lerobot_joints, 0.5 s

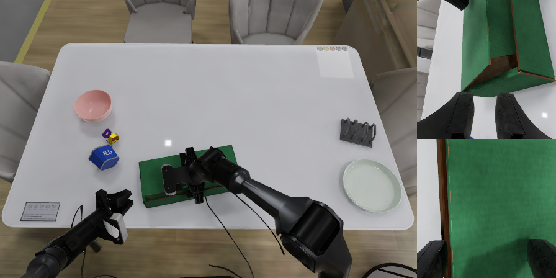R joints 47 111 -86 4 47 -60, 315 47 88, 19 30 -93, 95 19 26, 64. L joints 21 75 -8 73 -54 40, 252 215 105, 73 -53 -43, -53 -4 -85, 15. Camera -3 -5 896, 49 -1 -87, -1 -100 1
{"right_j1.pos": 46.5, "right_j2.pos": 111.2, "right_j3.pos": -86.1, "right_j4.pos": 4.2, "right_j5.pos": 47.2, "right_j6.pos": -59.8, "right_grip.pos": 76, "left_j1.pos": 21.5, "left_j2.pos": 75.0, "left_j3.pos": -7.7, "left_j4.pos": 72.9, "left_j5.pos": -54.0, "left_j6.pos": 39.8, "left_grip.pos": 19}

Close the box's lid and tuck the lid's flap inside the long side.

{"right_j1.pos": 46.0, "right_j2.pos": 111.2, "right_j3.pos": -85.7, "right_j4.pos": 3.6, "right_j5.pos": 46.8, "right_j6.pos": -58.5, "right_grip.pos": 75, "left_j1.pos": 24.4, "left_j2.pos": 71.3, "left_j3.pos": -7.9, "left_j4.pos": 77.4, "left_j5.pos": -57.0, "left_j6.pos": 34.2, "left_grip.pos": 19}
